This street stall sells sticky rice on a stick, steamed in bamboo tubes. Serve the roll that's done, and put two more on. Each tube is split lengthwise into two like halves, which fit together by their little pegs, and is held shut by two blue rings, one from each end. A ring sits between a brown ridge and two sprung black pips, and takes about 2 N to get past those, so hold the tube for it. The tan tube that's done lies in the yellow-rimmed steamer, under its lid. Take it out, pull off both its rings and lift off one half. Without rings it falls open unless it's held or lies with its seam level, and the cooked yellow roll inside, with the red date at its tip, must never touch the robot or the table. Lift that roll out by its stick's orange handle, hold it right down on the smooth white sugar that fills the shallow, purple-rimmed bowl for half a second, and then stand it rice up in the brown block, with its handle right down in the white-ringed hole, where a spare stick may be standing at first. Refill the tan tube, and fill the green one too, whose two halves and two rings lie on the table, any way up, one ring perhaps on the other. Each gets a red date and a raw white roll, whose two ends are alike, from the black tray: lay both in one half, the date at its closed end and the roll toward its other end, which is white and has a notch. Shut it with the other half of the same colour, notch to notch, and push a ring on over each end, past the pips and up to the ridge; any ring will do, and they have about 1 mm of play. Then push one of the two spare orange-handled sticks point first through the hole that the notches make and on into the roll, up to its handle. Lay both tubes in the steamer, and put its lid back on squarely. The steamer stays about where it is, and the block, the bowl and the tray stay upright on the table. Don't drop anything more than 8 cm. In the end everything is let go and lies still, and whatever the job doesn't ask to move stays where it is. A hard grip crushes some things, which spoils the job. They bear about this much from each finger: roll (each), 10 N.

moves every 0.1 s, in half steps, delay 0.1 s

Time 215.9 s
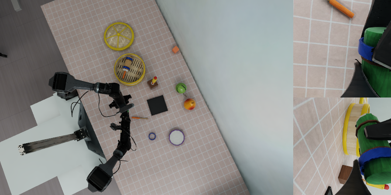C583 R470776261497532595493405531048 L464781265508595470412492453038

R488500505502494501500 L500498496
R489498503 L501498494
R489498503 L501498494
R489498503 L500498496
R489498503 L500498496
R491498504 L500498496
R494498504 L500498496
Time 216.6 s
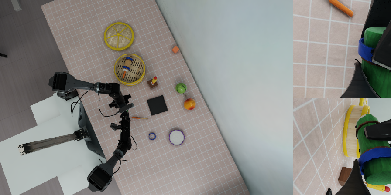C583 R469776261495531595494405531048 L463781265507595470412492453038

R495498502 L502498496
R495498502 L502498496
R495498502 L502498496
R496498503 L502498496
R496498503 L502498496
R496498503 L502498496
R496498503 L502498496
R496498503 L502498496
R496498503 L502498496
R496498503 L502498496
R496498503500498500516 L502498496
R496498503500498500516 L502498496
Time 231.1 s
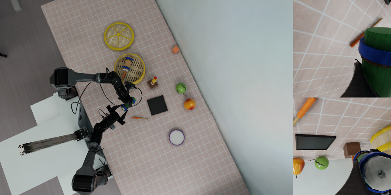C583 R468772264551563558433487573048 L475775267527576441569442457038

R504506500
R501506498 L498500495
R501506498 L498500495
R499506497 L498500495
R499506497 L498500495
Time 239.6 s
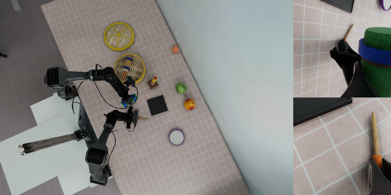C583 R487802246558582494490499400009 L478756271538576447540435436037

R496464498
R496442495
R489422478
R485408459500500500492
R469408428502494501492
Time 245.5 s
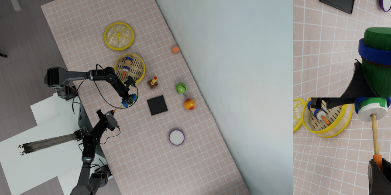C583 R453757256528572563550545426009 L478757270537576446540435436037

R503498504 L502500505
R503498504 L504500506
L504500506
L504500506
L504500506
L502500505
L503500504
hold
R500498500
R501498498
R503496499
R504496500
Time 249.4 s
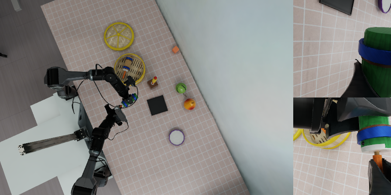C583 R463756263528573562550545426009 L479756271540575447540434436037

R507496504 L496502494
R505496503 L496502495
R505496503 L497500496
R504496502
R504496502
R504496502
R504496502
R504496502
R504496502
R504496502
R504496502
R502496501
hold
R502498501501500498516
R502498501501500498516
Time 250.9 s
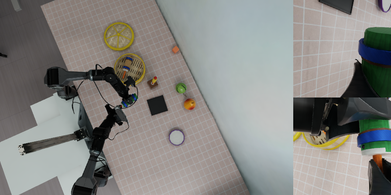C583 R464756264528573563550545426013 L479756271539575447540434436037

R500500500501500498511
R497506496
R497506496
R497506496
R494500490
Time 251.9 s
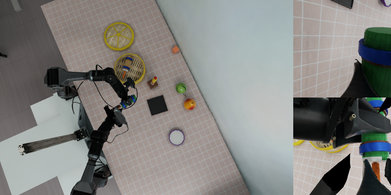C583 R464748259531569566551547427023 L476757269534576445540435435037

R530538394478516511500 L525516574508476506490
R543562381475522514500 L530524603511466513490
R551576366473528518500 L537530638516454517490
R552580356474532520500 L539534660518448518490
R548582349475534523500 L536538676519444519490
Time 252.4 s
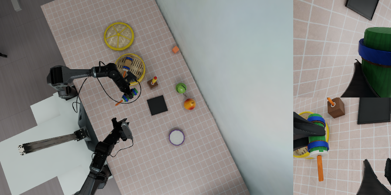C583 R478754236538576552534541415023 L479764286533584457558446439038

R543582347478536525500 L532540683521442520490
R535582345479540528500 L526540686521442520490
R528580346482544531500 L521538686522442518490
R515576357484544530500 L516532675521446515490
R506572370488540532500 L511528663521450511490
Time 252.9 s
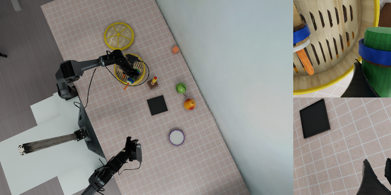C583 R491766204542585531501533406023 L482776320527594479585466459038

R493556409493530528500 L508516624517460506490
R484544440495518522500 L509506592513470500490
R476530472497508519500 L510494559511482497490
R471524490499502515500 L511488539507488495490
R470520498499500515500 L511486531506490492490
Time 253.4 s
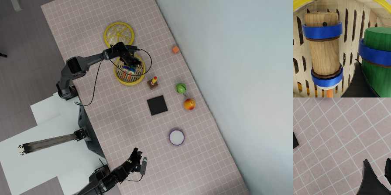C583 R494771191540589522484530406023 L482780334523597489592474470038

R470520501500498513500 L510486528506492492490
R470520501498498513500 L511486526506492492490
R470520501498498513500 L510486525505492494490
R475516501499498511500 L510486521505494494490
R483510502500500509500 L507490517504496493490
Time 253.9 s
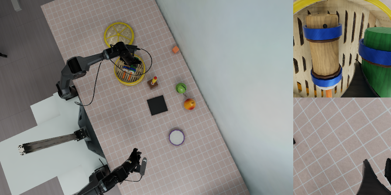C583 R492772190537590521482529406023 L482779335524597490592474472038

R489504503 L505496512
R495502502 L505496507
hold
hold
hold
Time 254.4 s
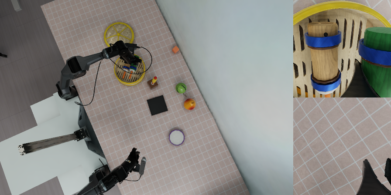C583 R490773191534591521482529406023 L483779337526596492592472473038

L502508496
L505520494502502501490
L506542492
L505562494
L505570489
L504568488498504504490
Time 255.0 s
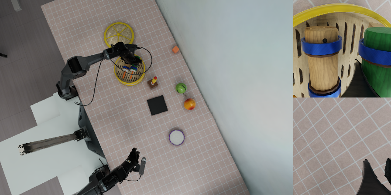C583 R490773191534591521482529406023 L484785337527596493592472474038

L502550487
L501534489
L502520487
L502514487
L502514487
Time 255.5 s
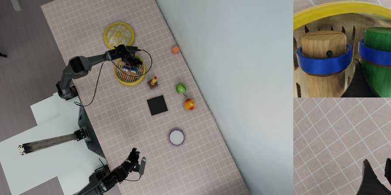C583 R490773191534591521482529406023 L484790338527596494592472473038

L500514487
L500512487496502503514
L501510489498502504508
L499506493
L497506496
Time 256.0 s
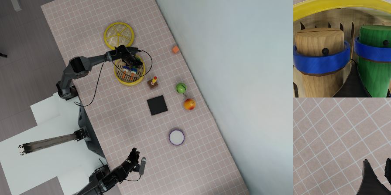C583 R490773191534591521482529406023 L485791336527596493592472472046

L498504499
L498504499
hold
L494492504
L491482509
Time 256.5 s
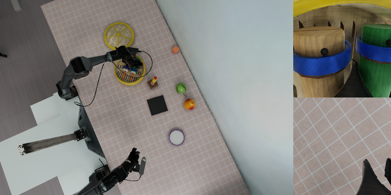C583 R490773191534591521482529406023 L485792336526596492592473472045

L486458511
L480436512500498500500
L475416523505496498500
L470406536509494496500
L461416563515490497500
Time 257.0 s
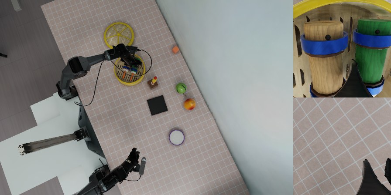C583 R490773191534591521482529406023 L482782337526596492592473472045

L453430586521488499500
L442446614529484501500
L435454631532482503500
L426464644535482507500
L423474649535480511500
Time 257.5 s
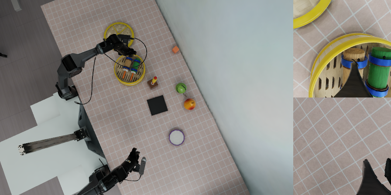C583 R490773191534591521482529406023 L471774357522597509595480476045

L419484649534480513500
L418498647532480516500
L421518632526484520500
L427526620521486520500
L446522587515490514500
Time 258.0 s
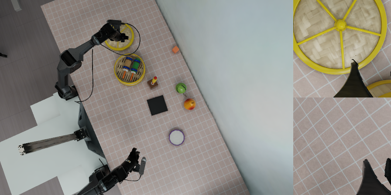C583 R490773191534591521482529406023 L455775383508595529599496486045

L464516562512494508500
L481504537507496504500
L492496525506498501500
L495494518
L494494512
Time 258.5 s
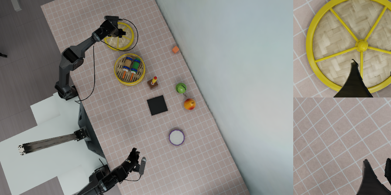C583 R490773191534591521482529406023 L452778390504595532599500489045

L494494512
L494496512
L495496511
L496496507
L497496505
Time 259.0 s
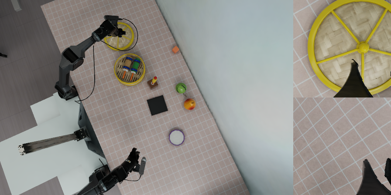C583 R490773191534591521482529406023 L451777391503594533599501489045

L500498504
hold
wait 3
L500508504
L500516509
L500536518
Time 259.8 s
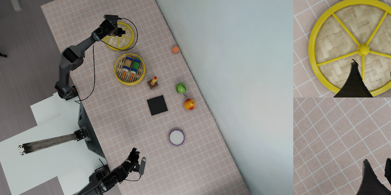C583 R490773191534591521482529406023 L451777392503594533599500489045

L501550525
L501556525
L502556523
L502546517
L502538514
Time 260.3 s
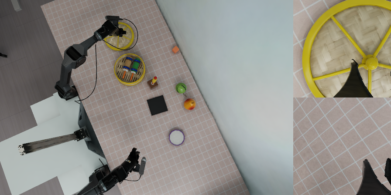C583 R490773191534591521482529406023 L451787396503594533599500489045

L502526510
L500518504
L501510503
L500504500
hold
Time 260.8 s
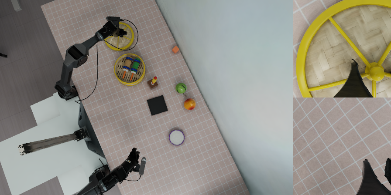C583 R490773191534591521482529406023 L451792398503594533599500489045

hold
L498502499500500500460
L498502499500500500460
L498502499500500500470
L497502496499500502480
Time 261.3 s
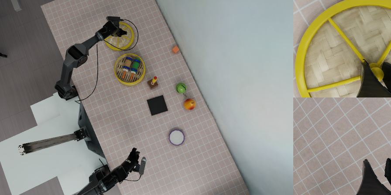C583 R490773191534591521482529406023 L451791398504594534599500489020

L499502497499500502480
L499502497499500502480
L497498496
L498494495497500501490
L498482495
L498472495
L500450496
L503430495
L509408487502504496490
L516392477501508494490
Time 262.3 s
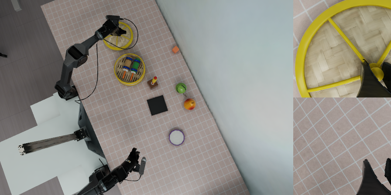C583 R490773191534591521482529406023 L450786397501595532599503489020

L523392456501516494490
L529398439501524494490
L541420411500536496490
L548442394499544497490
L550468377499548497490
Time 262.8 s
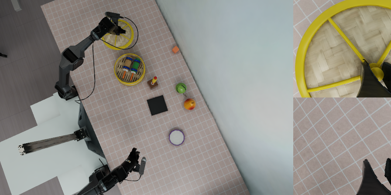C583 R490773191534591521482529406023 L454769386507594532596502472020

L553480374500552496490
L557484372501552494490
L559484373499554493490
L557484372500554491490
L555486371500554491490
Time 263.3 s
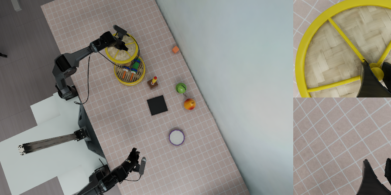C583 R490773191534591521482529406023 L463769360517595526580502439020

L553486374501550494490
L551486380501548494490
L544486397499542493490
L538486409499536493490
L529484434499526493490
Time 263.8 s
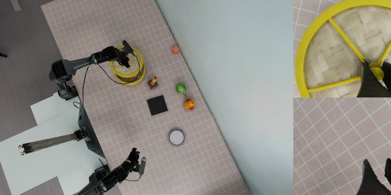C583 R490773191534591521482529406023 L471769338525595519556502417020

L522484453499518493490
L515484472499510493490
L511484483499506493490
L509482487499502493490
L511482488499502493490
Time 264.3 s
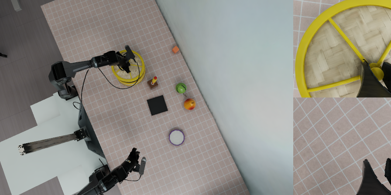C583 R490773191534591521482529406024 L473770334526595518550502414020

L510482489497502492490
L510484489496502494490
L507486490
L505490494
L504492497
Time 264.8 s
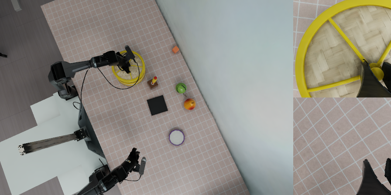C583 R490773191534591521482529406024 L474768332528595516550500413020

L503494499
L504494502
L502496501
hold
hold
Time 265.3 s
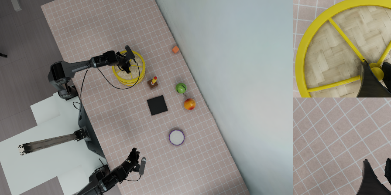C583 R490773191534591521482529406024 L474767332529594516549500413020

hold
L500508500
L501514498
L500526500
L502536501497498501490
L500542500
L499542502
L497542501
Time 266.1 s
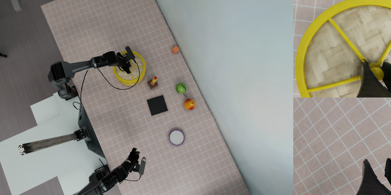C583 R490773191534591521482529406024 L475770332531594516549499413020

L496540503
L496534503
L496528503
L496526503
L496524503
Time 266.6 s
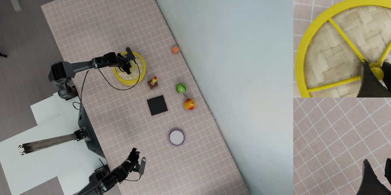C583 R490773191534591521482529406024 L475772332531594516549499413020

L495524502
L495518502
L497510501499498502518
L499504502500498500518
L500504500500498500514
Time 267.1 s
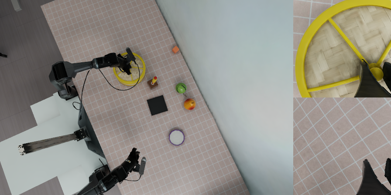C583 R490773191534591521482529406024 L475775332530594515549499413035

hold
L497504501
L497502501
hold
L496494498
L493486496
L484466492
L476444485499502502500
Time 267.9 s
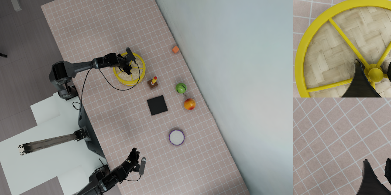C583 R490773191534591521482529406024 L474775332529594515550499413036

L457438478
L444438473
L421464466498502495500
L399488460496500494500
L383508451497500492500
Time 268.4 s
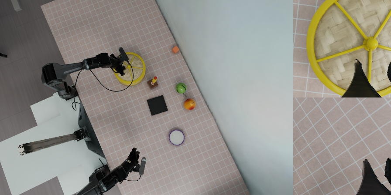C583 R490773191534591521482529406024 L460767326529595514551498414036

L377514450500498487500
L384516454501498485500
L396518458500498482500
L428510470501498485500
L456504480502500487500
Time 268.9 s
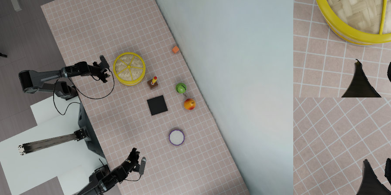C583 R490773191534591521482529406024 L436772316535593514552493415036

L482496491503500490500
L495492497502500492500
L501492498
L503490499
L503492499
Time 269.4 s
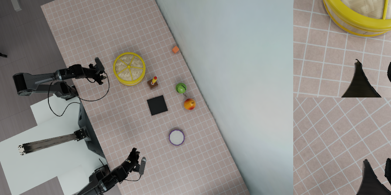C583 R490773191534591521482529406024 L433773315537592515552493415036

L503492499
L503494499
L502496501
hold
hold
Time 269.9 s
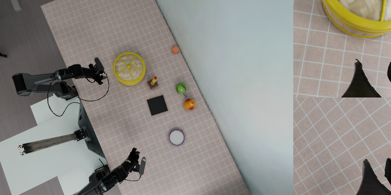C583 R490773191534591521482529406024 L434772315539591515552492415036

hold
hold
hold
hold
hold
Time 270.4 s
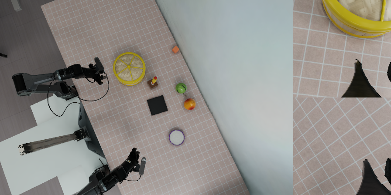C583 R490773191534591521482529406024 L434772315539591515552492415036

hold
hold
hold
hold
hold
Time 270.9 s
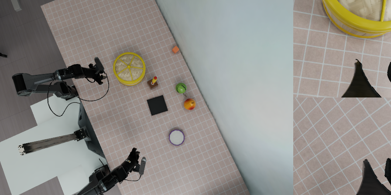C583 R490773191534591521482529406024 L434772315539591515552492415036

hold
hold
hold
hold
hold
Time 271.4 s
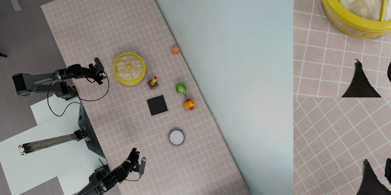C583 R490773191534591521482529406024 L434772315539591515552492415036

done
